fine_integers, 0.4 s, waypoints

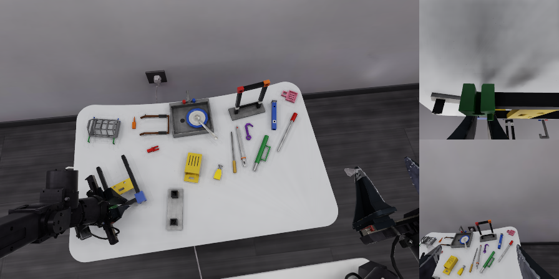R 202 -270 370, 98 13 -18, 9 -98 -18, 88. L 263 190 44, 18 -49 -85, 94 34 0, 10. Camera 135 -7 743, 37 -5 -93, -13 -99 0
20154,-27007,36954,-22624,663,-18719,8800,26341,19041,4350,15274,21709,-4309,1002

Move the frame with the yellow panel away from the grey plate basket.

20155,-27010,36951,-22622,671,-18721,8800,25547,18684,4050,15285,21818,-4916,0
